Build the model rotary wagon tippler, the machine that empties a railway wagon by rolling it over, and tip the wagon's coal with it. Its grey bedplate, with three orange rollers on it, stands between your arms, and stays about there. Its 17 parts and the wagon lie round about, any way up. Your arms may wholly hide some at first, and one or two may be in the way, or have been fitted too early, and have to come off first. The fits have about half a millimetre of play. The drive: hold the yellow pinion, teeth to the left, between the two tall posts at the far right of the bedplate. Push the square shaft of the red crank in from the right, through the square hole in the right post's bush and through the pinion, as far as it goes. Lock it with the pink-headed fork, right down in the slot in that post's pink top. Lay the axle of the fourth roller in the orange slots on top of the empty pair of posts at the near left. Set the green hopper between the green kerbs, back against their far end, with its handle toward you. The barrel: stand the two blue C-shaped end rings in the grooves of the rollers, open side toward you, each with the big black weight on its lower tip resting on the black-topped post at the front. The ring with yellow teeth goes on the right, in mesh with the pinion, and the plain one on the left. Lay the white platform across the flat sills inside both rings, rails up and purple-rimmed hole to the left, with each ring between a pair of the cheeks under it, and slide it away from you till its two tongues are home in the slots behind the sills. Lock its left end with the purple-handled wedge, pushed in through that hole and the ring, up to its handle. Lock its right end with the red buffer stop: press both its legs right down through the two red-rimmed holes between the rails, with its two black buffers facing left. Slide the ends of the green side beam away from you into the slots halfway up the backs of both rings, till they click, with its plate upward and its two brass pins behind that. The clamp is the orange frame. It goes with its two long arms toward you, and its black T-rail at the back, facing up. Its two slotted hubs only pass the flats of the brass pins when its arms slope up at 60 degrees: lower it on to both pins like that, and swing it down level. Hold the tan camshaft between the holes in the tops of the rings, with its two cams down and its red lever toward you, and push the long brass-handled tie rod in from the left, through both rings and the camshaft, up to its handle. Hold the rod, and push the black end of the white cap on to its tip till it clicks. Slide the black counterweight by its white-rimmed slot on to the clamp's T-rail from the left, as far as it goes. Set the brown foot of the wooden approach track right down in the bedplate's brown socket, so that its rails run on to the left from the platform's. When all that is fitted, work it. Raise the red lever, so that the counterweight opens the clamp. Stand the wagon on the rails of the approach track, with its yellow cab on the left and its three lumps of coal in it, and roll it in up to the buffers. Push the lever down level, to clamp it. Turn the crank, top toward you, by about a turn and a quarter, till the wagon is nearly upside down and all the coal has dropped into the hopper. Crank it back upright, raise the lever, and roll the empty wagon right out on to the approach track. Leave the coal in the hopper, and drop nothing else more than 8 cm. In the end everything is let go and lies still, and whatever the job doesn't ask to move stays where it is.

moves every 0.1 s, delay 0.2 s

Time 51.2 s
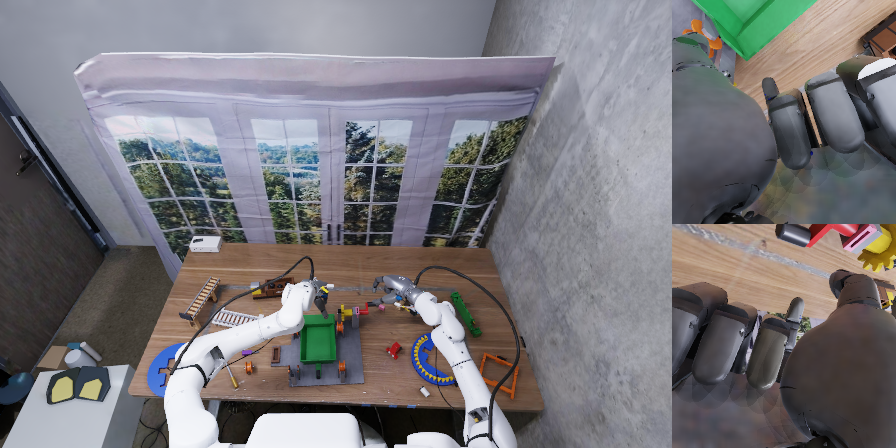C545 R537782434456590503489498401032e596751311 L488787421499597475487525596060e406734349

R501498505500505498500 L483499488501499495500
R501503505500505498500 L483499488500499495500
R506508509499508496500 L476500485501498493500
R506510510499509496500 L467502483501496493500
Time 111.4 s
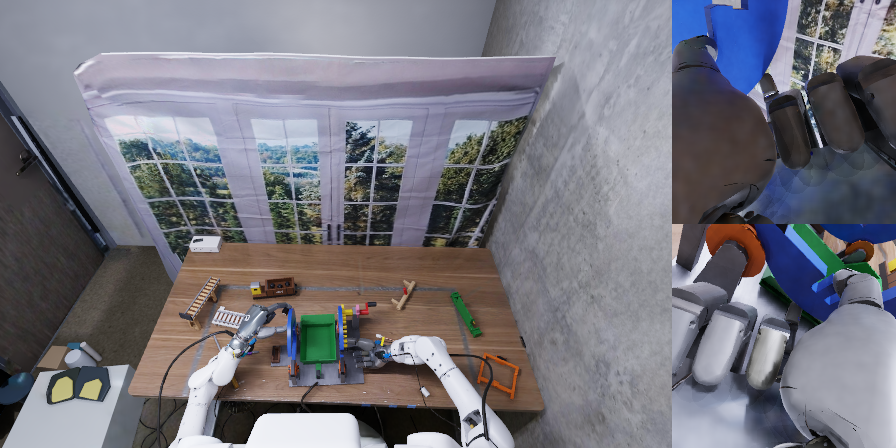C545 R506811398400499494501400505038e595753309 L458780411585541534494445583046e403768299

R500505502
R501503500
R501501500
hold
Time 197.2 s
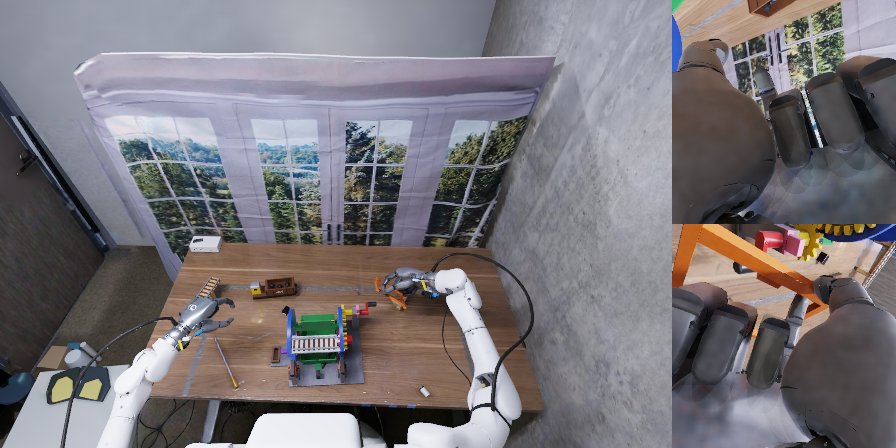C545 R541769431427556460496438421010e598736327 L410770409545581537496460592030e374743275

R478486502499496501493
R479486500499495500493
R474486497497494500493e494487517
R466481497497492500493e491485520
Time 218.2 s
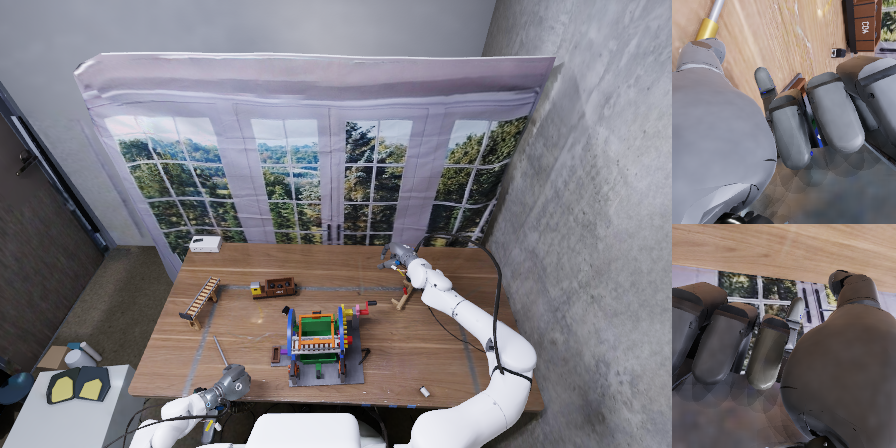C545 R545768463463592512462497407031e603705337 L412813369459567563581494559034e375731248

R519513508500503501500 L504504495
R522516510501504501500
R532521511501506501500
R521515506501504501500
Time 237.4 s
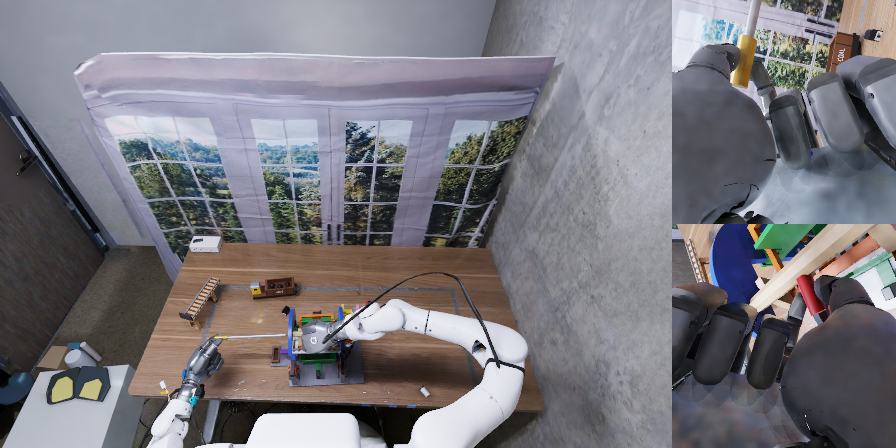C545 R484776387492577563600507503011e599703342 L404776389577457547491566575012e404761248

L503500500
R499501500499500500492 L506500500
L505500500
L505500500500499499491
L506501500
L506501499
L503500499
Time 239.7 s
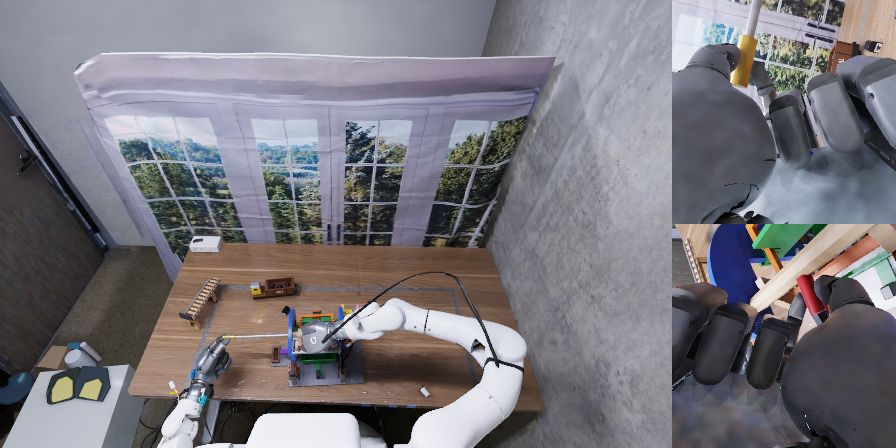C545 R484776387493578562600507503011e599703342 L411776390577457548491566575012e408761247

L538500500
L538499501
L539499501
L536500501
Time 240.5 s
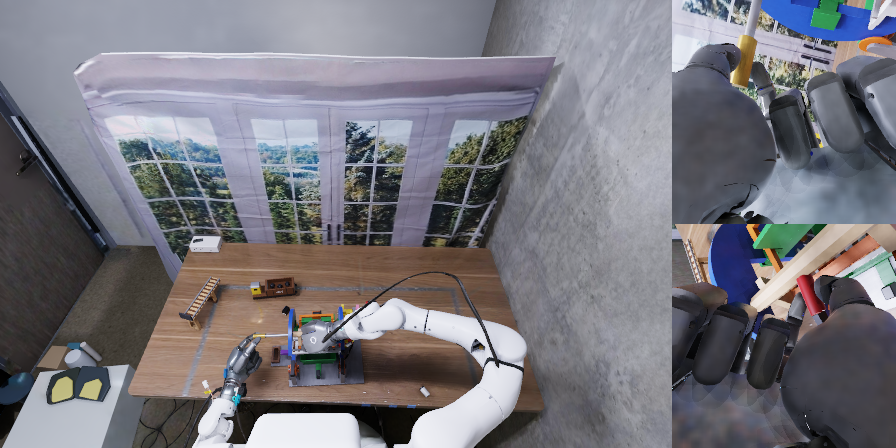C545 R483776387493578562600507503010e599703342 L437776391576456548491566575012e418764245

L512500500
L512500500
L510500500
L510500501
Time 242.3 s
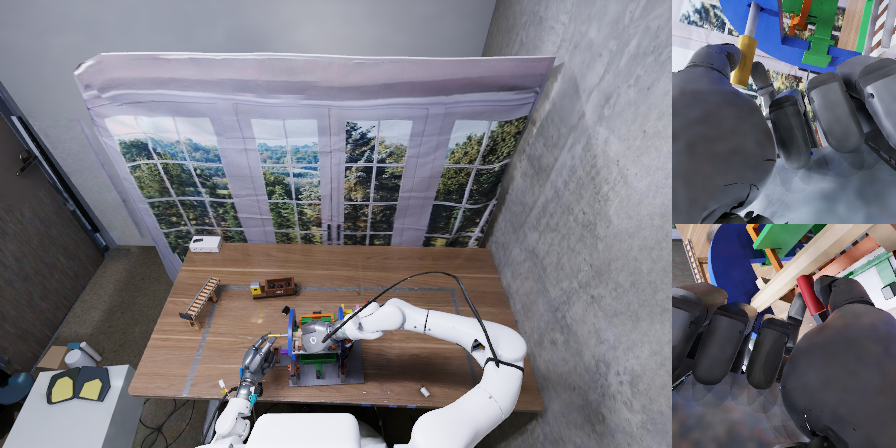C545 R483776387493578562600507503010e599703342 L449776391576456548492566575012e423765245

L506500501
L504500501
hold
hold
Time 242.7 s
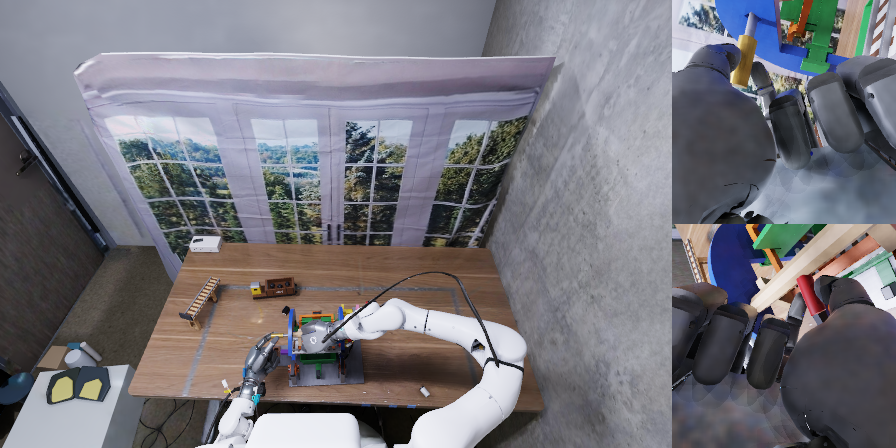C545 R483776387493578562600507503010e599703342 L451776391576456548492566575012e424765245

hold
L502500500
L506500501
L507500501
L506500500
L506500500
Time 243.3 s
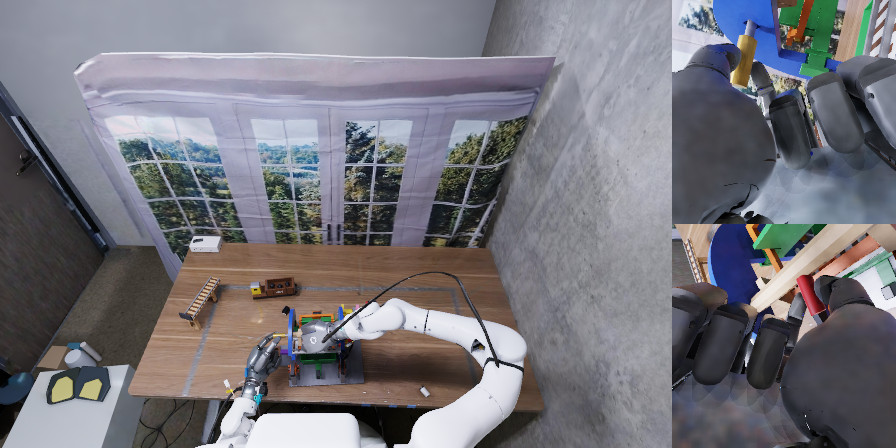C545 R483776387493578562600507503010e599703342 L452776391576456548492566575012e425765245

L507500500
L504500500
hold
hold
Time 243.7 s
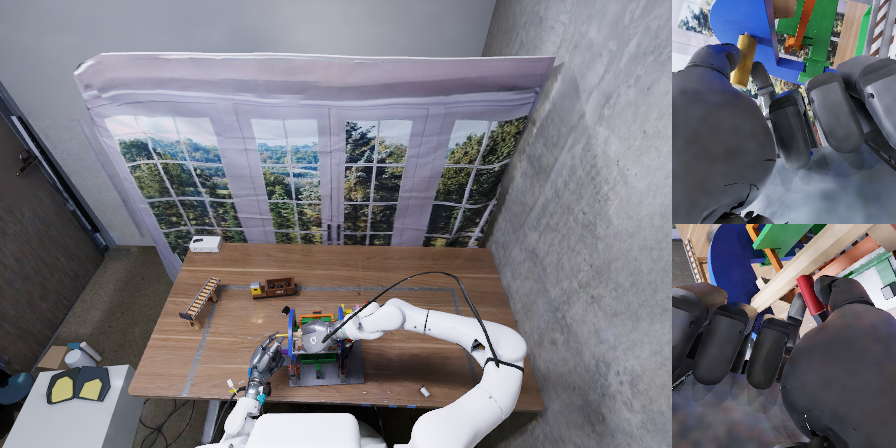C545 R483776387493578562600507503010e599703342 L455776391576456548492566575012e426765245

hold
R500501499 L500500499
R500502498502500501492 L500500497
R500502497503500501492 L500501496500501501491
R501502496503500501492 L501501495
R501502498 L500500496
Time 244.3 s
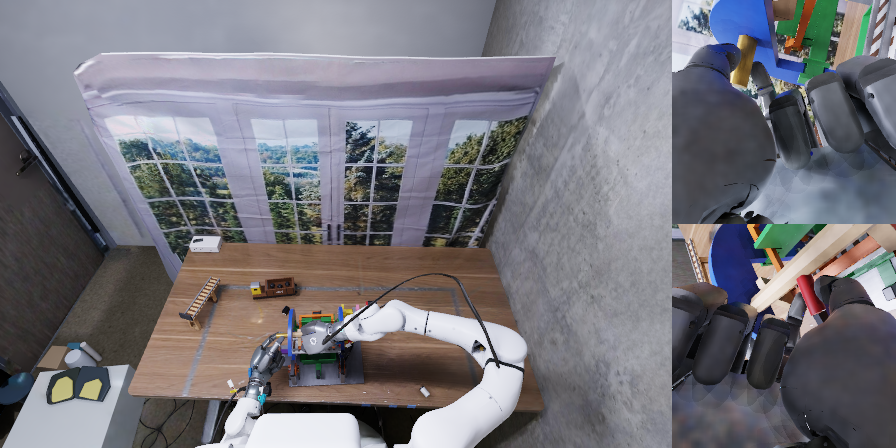C545 R483776387492577564600508503010e599703342 L455776391576456548491566575012e426765245

L500500498
hold
hold
hold
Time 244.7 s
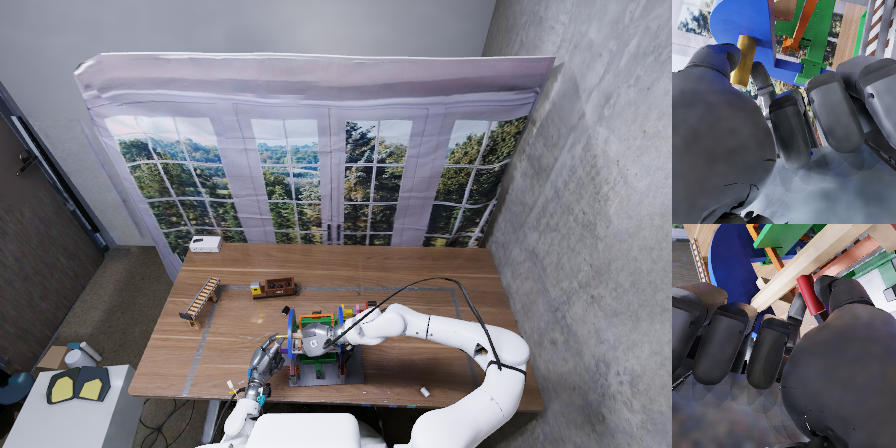C545 R483777386491575565600508504010e600704341 L455776390576456547491566575012e426765244

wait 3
R501500500499500500519
R501500500499500500519
R501500500500500499513
hold
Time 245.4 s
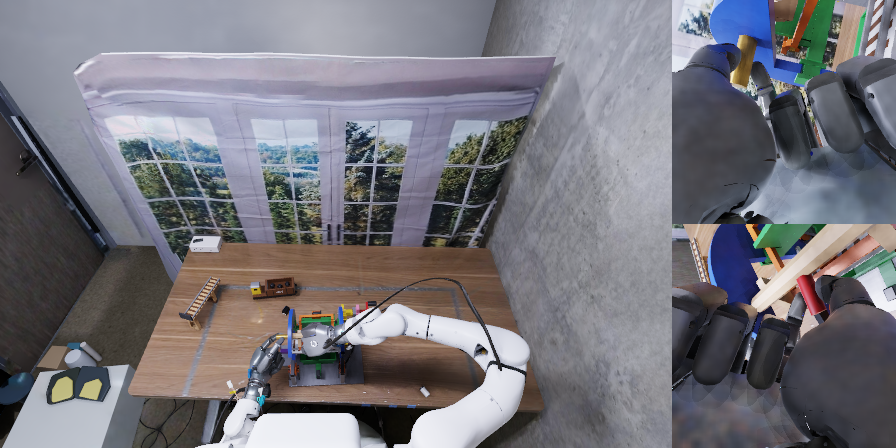C545 R483777386491575565600509504017e600704341 L455776390577456547492566575012e425765244

hold
R498500498
R498500498
hold
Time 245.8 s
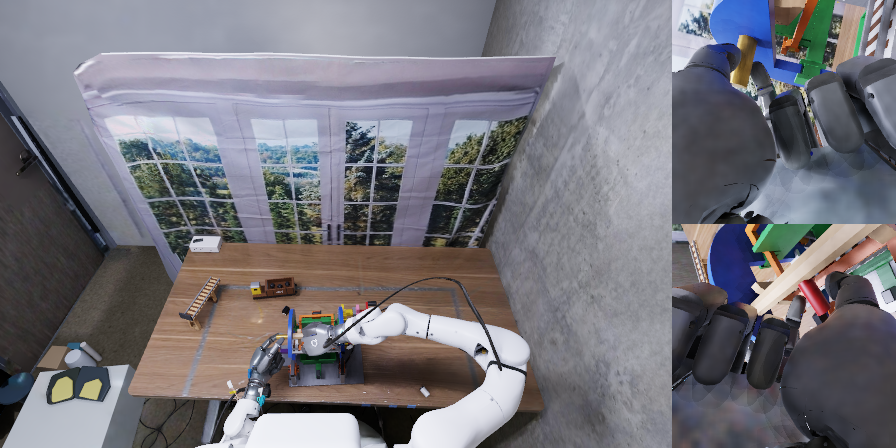C545 R484777387492575565600508503025e600704341 L455776390577456547492566575012e425765244

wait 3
Re501515496
Re500530493
Re499537492
R500500503e497539491
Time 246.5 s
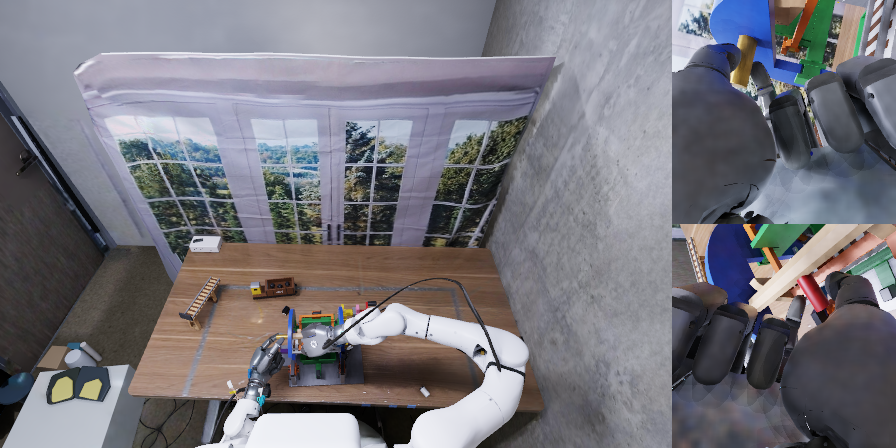C545 R484777386492575565600507504025e600707340 L455776390577456547492566575012e425765244

R503502501e495542490
R505505499e492545488
R505504500e490547487
R505503501e486550486
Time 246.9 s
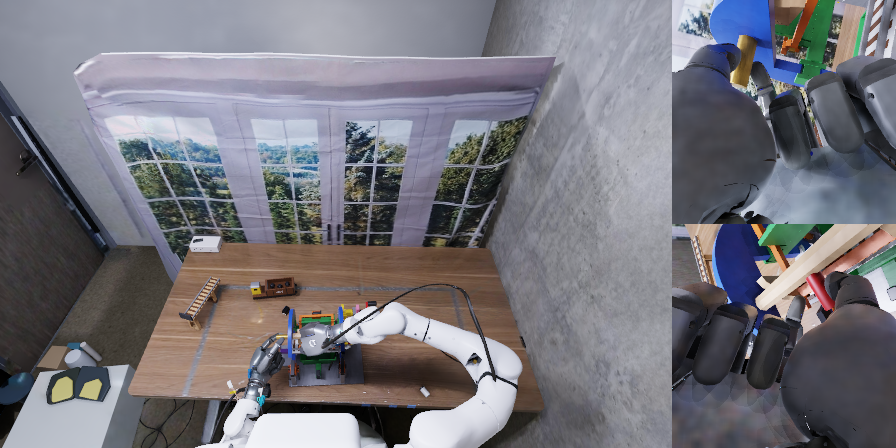C545 R482776386491575565600508505025e598719339 L455776390577456547492566575012e425765244

R505502501e482553485
R505501501e478554484
R505501502e475553484
R505501503e480540487
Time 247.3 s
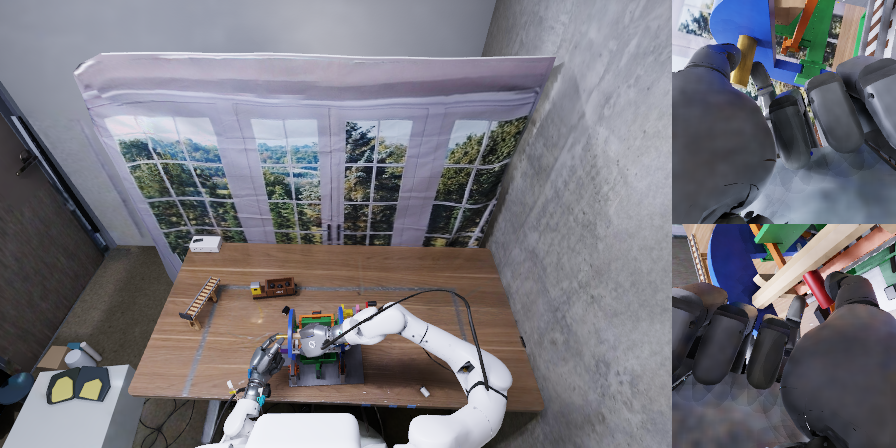C545 R482776385491575565600507505025e595730337 L455776390577456547492566575012e425765244

R506501503
R506502502
R504502500
R503501500
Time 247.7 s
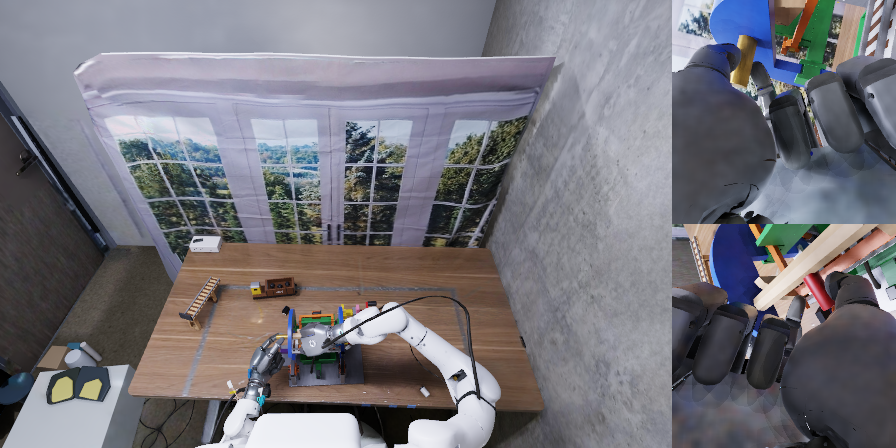C545 R483776386491575565600508504025e590740334 L455776390577456547492566575012e425765244

R502500501
hold
hold
hold
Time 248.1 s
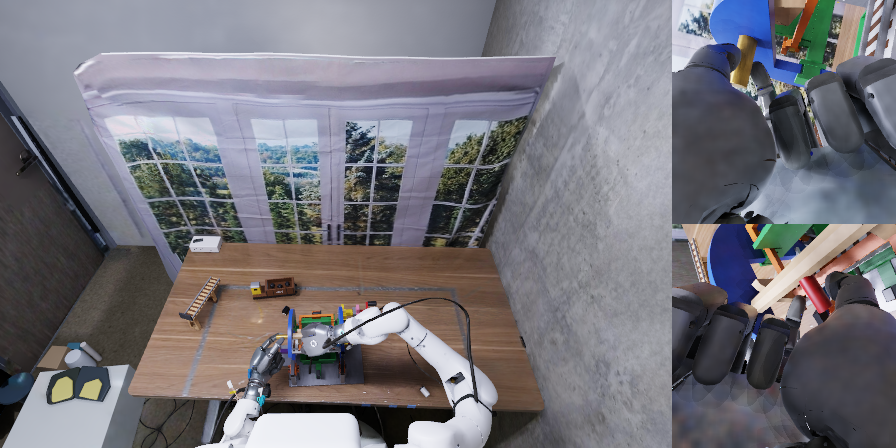C545 R483777386492575565600508504025e589742333 L455776390577456547492566575012e425765244

hold
hold
R502487489
R503475478
R505480476499504505500
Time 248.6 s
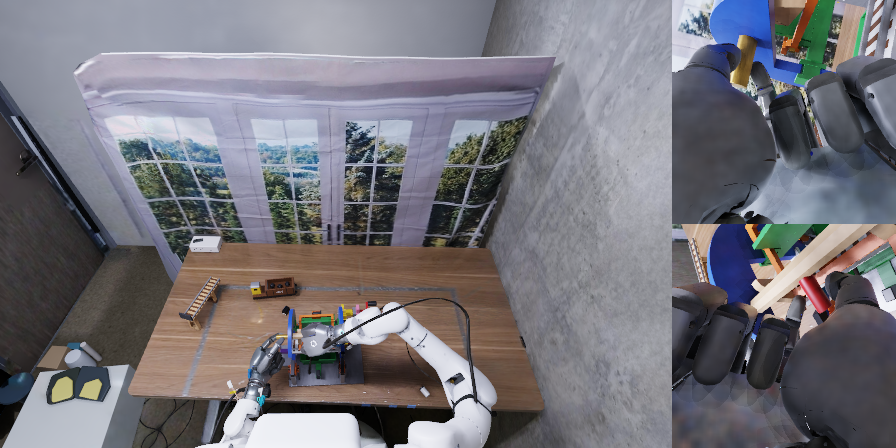C545 R484776385492576565600508504025e589742332 L455776390577456547492566575012e425765244

R508493479497508509500e527500466
R512508480494510512512e529506451
R513514482493511513512
R515518483492512513505
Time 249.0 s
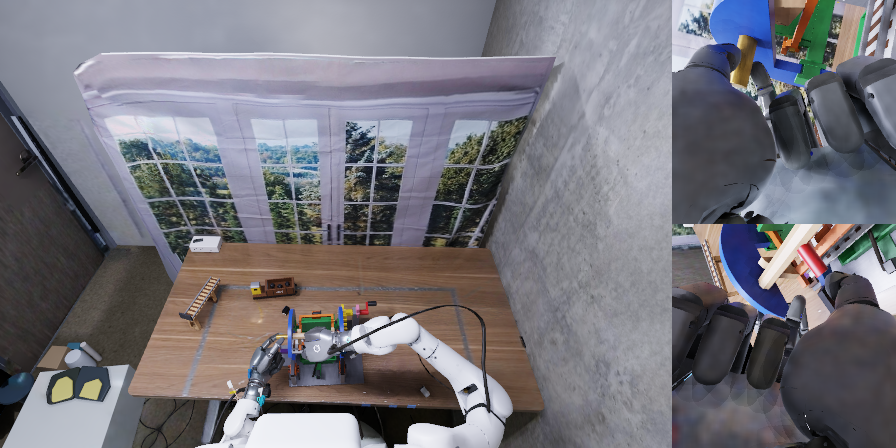C545 R486770377490577563598517495028e597741324 L455776390577456547492566575012e425765244

R517519482492513513500
R519519483492513513500
R520520483491513512500
R521519485491513512500
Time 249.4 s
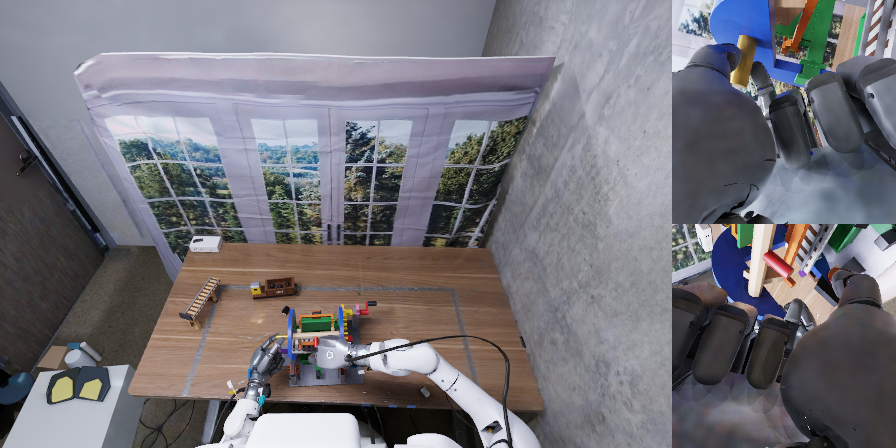C545 R491775372484580558591535476036e605743301 L455776390577456547492566575012e425765244

R522518485491513512500
R524519487490514511500
R525519489490515511500
R526518490491515511500
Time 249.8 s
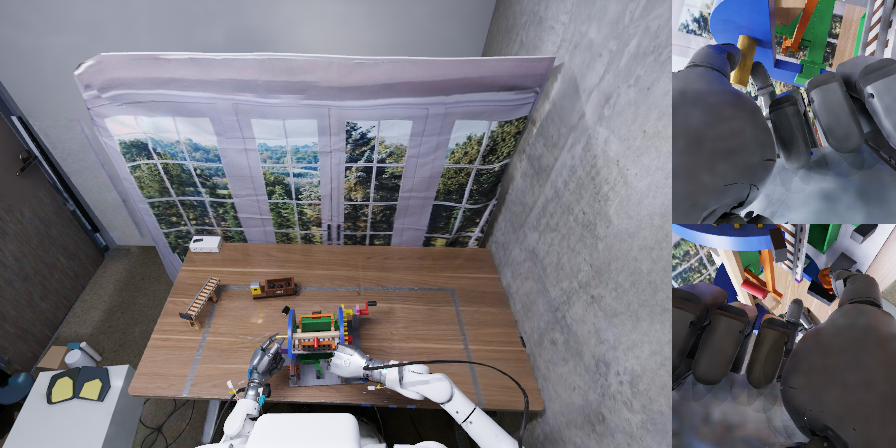C545 R499781368480583552577546456036e608742280 L455776390577456547492566575012e425765244

R528518490491515511500
R529517492490515511500
R530517493490515510500
R530516494491516510500
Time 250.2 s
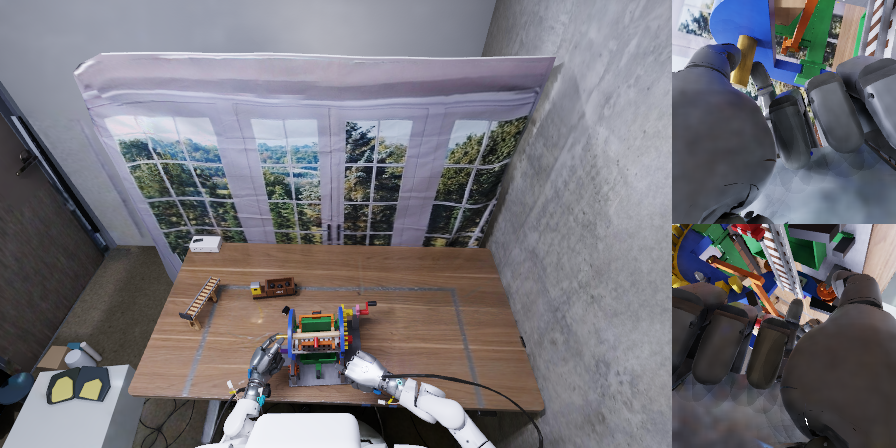C545 R509787364476586545558550436036e604742261 L455776390577456547492566575012e425765244

R531516494491516510500
R531516495491516510500
R532515496491516509500
R532514496491516509500
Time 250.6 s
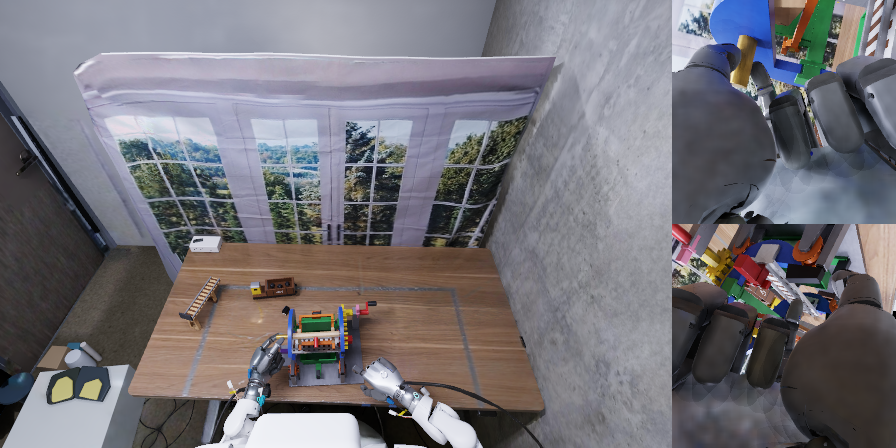C545 R521793362472587540535548419036e599741247 L455776390577456547492566575012e425765244

R533514497492516508500
R533514498492516508500
R533513498492517508500
R533513498492517508500
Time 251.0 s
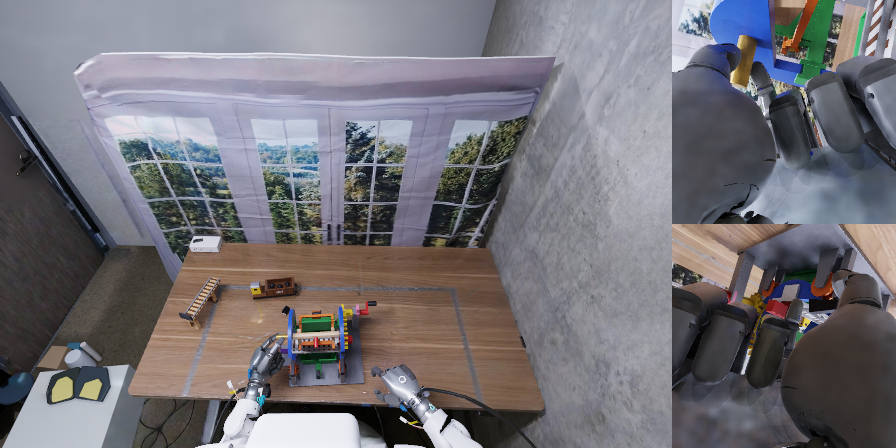C545 R534799361470588536509540409036e593740238 L455776390577456547492566575012e425765244

R533513498493517508500
R533513499493517507500
R532512499493518507500
R531511499493518507500
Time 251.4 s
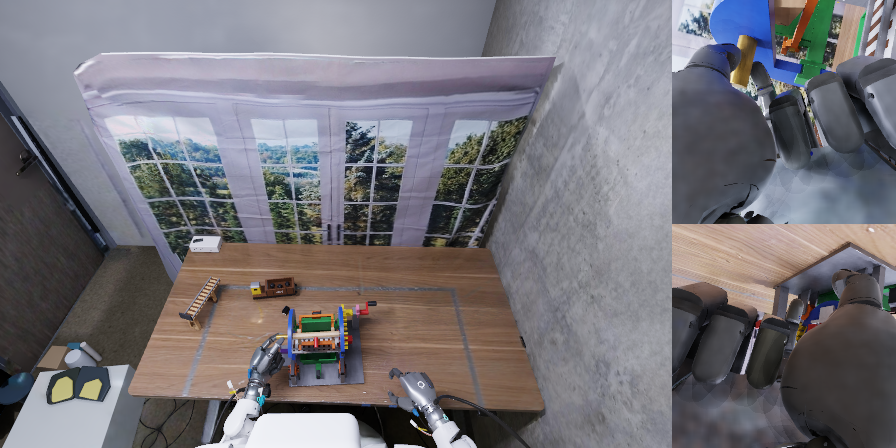C545 R548804361468588534482530406036e587739231 L455776390577456547492566575012e425765244

R530511499494518507500
R528508500495518506500
R527508500495518506500
R524507500496517507500
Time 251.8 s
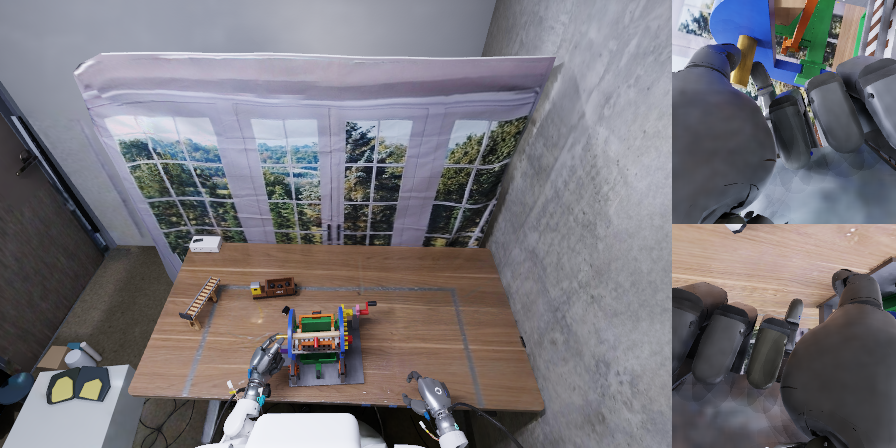C545 R561809361468589534456518412036e579740226 L455776390577456547492566575012e425765244

R522507501497517507500
R513503502499511504500
R509501502499509503500
R511502502499511503500
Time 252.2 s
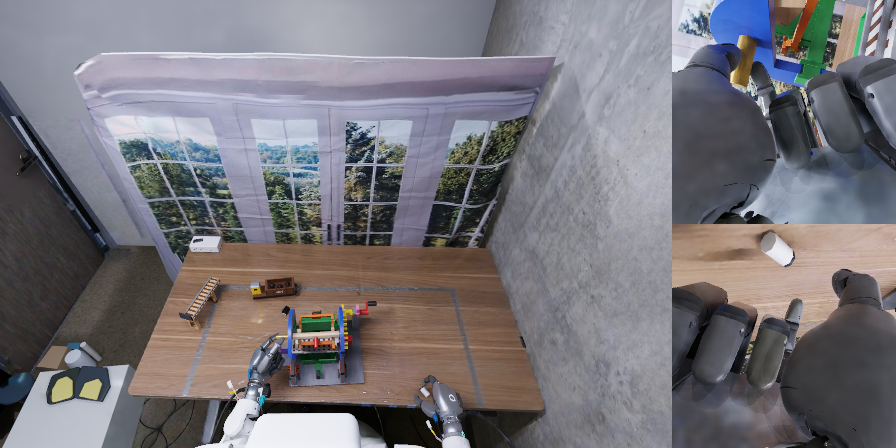C545 R572813360469588536435508424036e571743223 L455776390577456547492566575012e425765244

R511502502499511504500
R506500502500506503500
R505499503500505502500
R506500502500507502500e486506501
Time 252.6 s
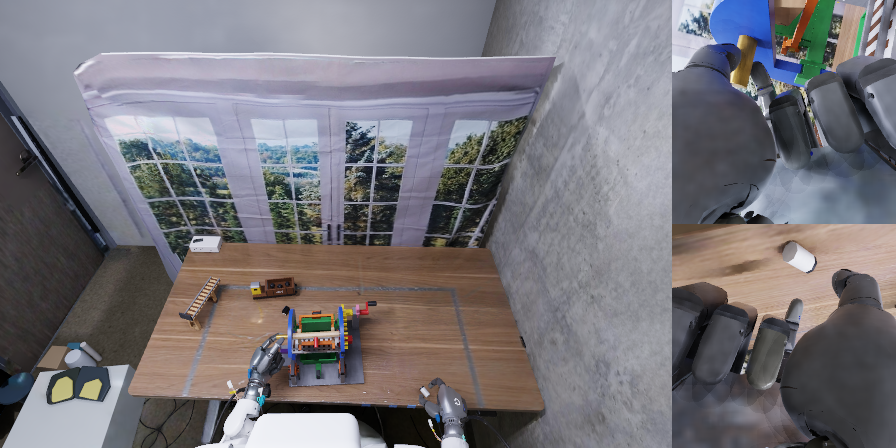C545 R577814360471588538425503434036e565745223 L455776390577456547492566575012e425765244

R505500502500507502500e485506501
R504500502500506502500
R504500502500506502500
R504500502500506502500
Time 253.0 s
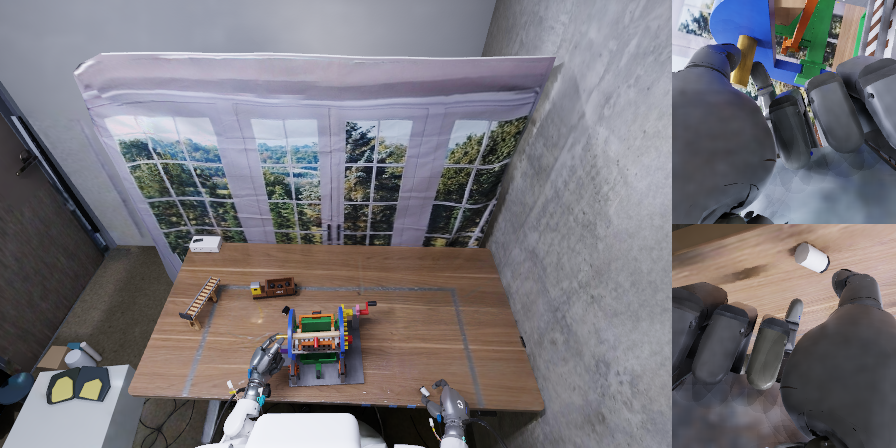C545 R580815360472588540419501441036e561746223 L455776390577456547492566575012e425765244

R501499502501503501500
R499498503
R499498502
hold
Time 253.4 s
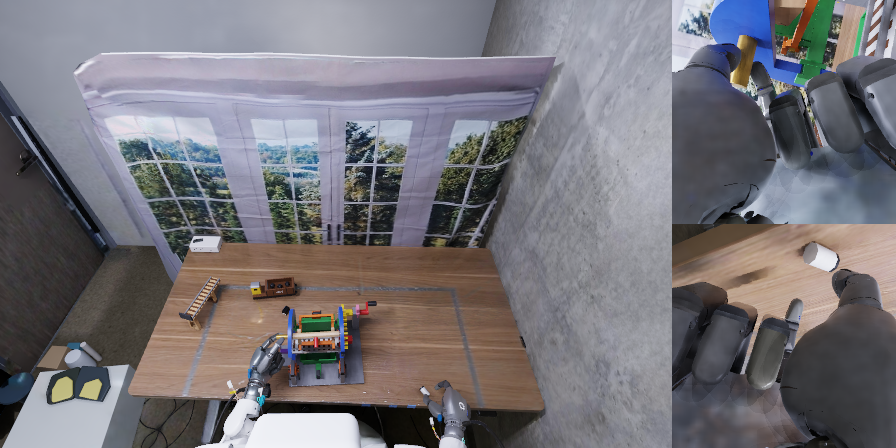C545 R581816360473587541416499446036e558747223 L455776390577456547492566575012e425765244

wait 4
R498508502500498500500
R496516503
R498517501500498501500
R497513502
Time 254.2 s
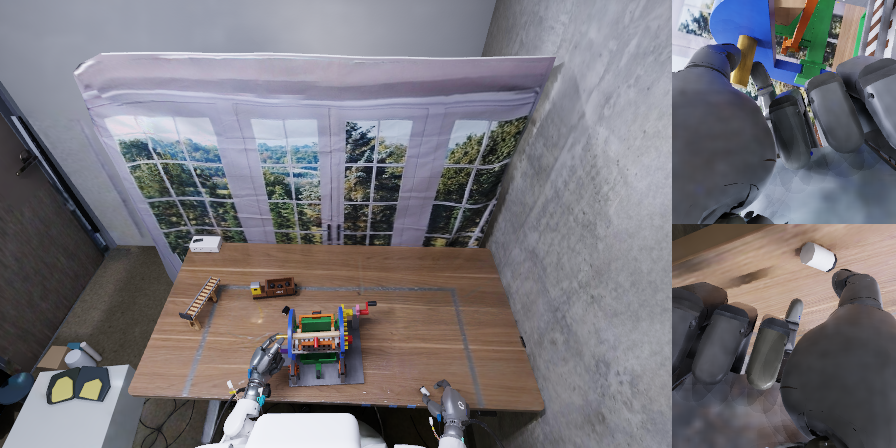C545 R581817360473587541416500445036e559748224 L455776390577456547492566575012e425765244

R499511503
R498510503
R497508503
R498507503
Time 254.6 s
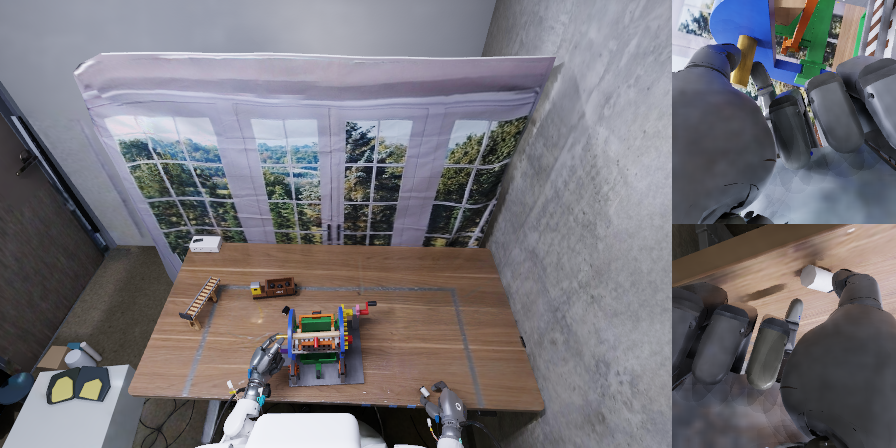C545 R580822361471586541417499444036e560750226 L455776390577456547492566575012e425765244

R498506503
R498507503
R498506502
R499503501500499499463
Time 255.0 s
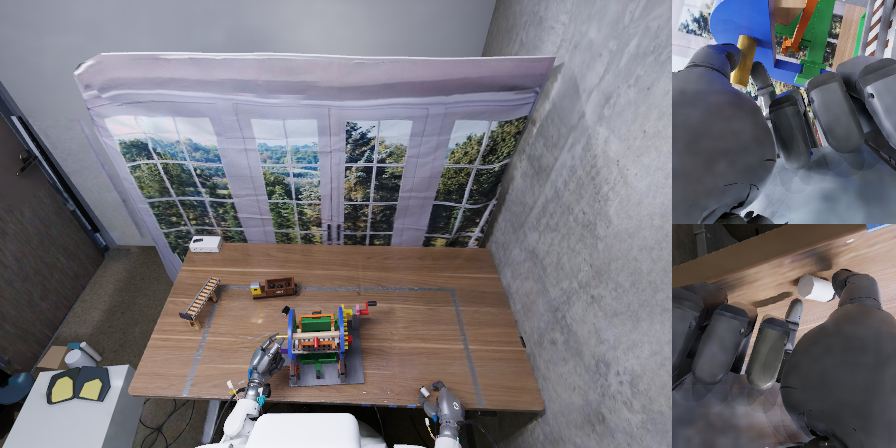C545 R579825362471586541417499444036e559752227 L455776390577456547492566575012e425765244

R500501500500499499463
R501501500499499500488
R501501500499500500488
R501501500500500500488
